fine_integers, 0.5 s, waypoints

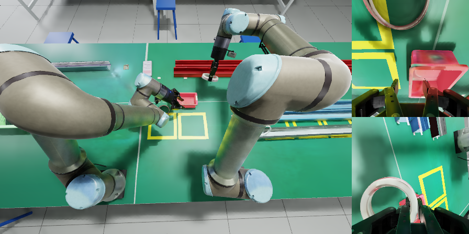R 566 -237 164, -52 17 -84, -80 25 55, 15. L 452 -68 64, -1 -68 -74, 100 -1 0, 50. Camera 73 -7 771, 38 -2 -93, -3 -100 1
56617,-23690,16387,16060,-21990,-6559,1508,45211,-6813,6443,18006,17797,-7031,4957

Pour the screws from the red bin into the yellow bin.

56622,-23692,16375,16040,-21986,-6571,4,42040,1341,14083,20227,20153,-4332,8758
